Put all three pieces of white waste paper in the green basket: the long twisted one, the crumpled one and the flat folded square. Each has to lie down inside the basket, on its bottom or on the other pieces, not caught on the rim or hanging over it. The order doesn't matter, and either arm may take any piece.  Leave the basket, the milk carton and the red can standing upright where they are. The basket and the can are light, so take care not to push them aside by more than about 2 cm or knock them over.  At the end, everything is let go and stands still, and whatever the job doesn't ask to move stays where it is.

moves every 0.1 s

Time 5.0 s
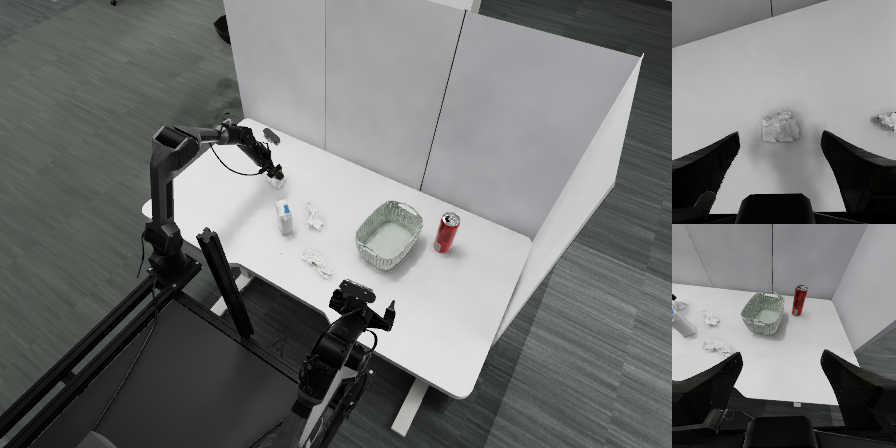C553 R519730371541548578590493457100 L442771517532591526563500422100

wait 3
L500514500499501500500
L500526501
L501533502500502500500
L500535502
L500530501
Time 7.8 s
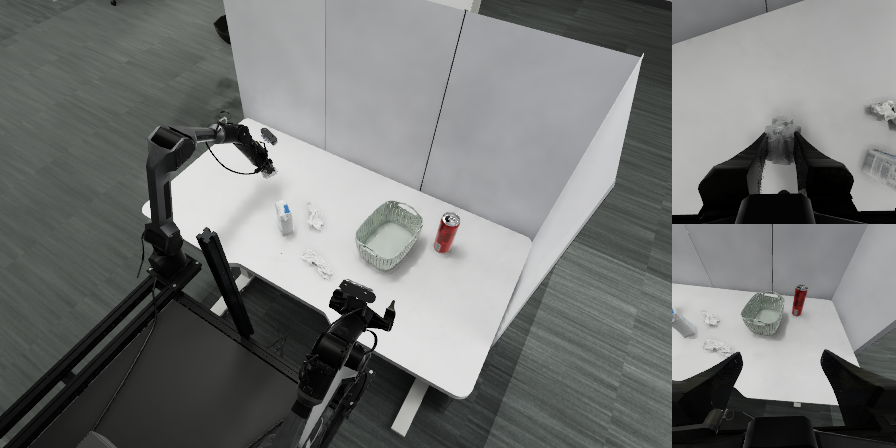C553 R519730371541548578590493457100 L439769515532592523560499420029

L502489505
L502490505
L501493504
L501496502
hold
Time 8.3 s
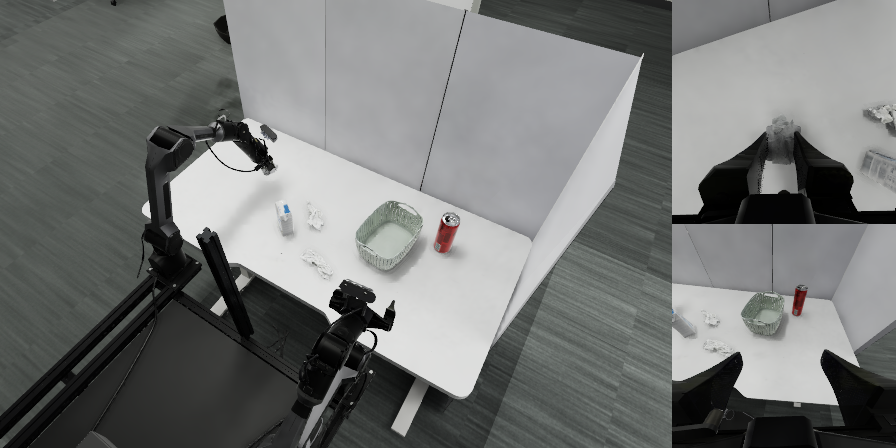C553 R519730371541548578590493457100 L440767516533591525561500421028

hold
hold
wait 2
L511500495
L522499491499502500490
L533499485499503500490
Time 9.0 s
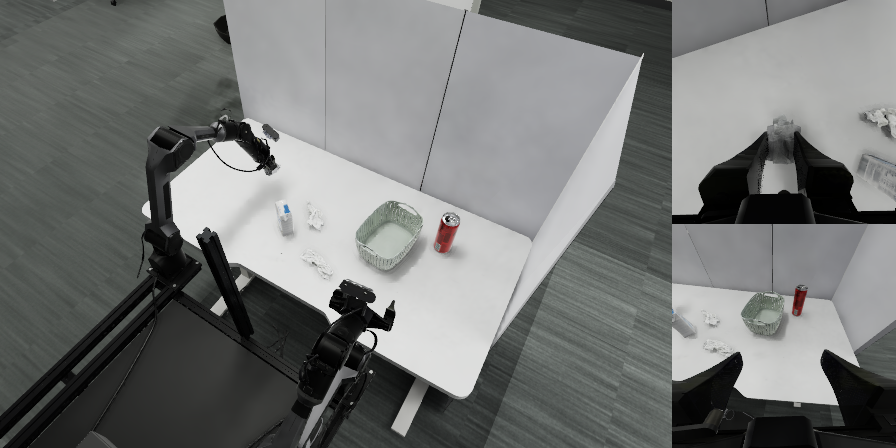C553 R519730371541548578590493457100 L443765515533591525561500420028

L539500481499505500490
L539505480498505500490
L539506479498505501490
L539507479498504501490
L538506479499504501490
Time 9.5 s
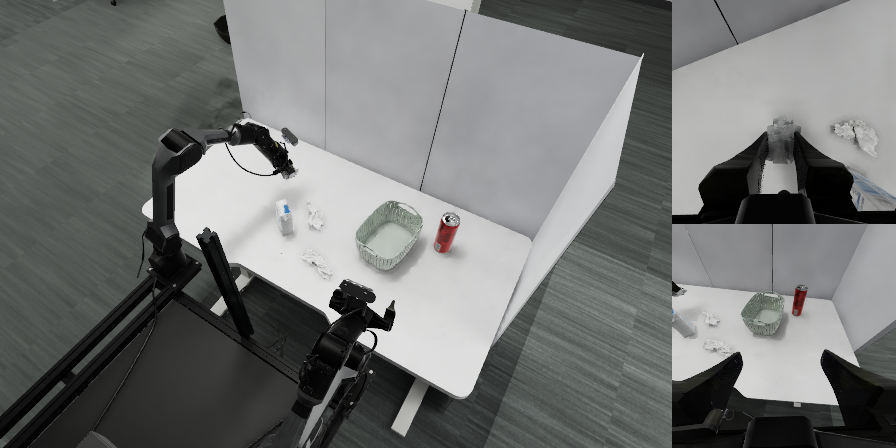C553 R519730371541548578590493457100 L459764508536591523555499417028

L538506479499504501490
L538507478499505501490
L537507478499505501490
L537509477499505501490
L538510477499504501490
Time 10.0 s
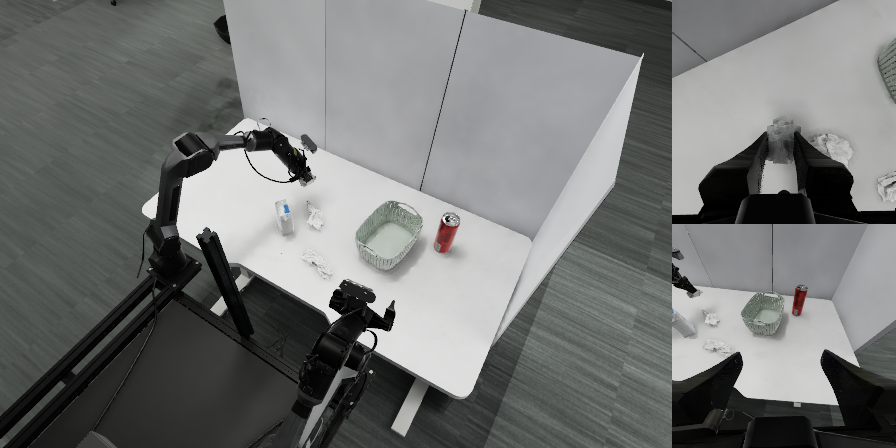C553 R519730371541548578590493457100 L475764500537590521550499413028

L537510478499504501490
L537512478499504501490
L537514477499505501490
L535515478499505502490
L535519477499505502490
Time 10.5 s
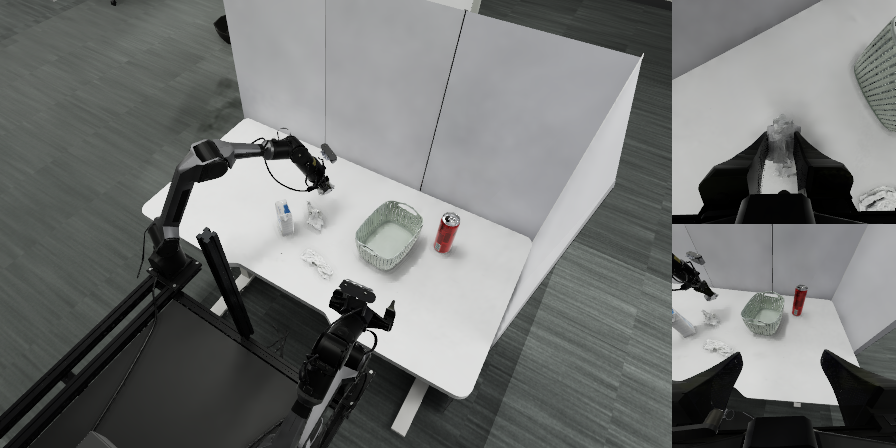C553 R519730371541548578590493457100 L490767492538590518545499410028

L534522478499504502490
L532524479500504501490
L529531481500503501490
L527536484500503501490
L519528490
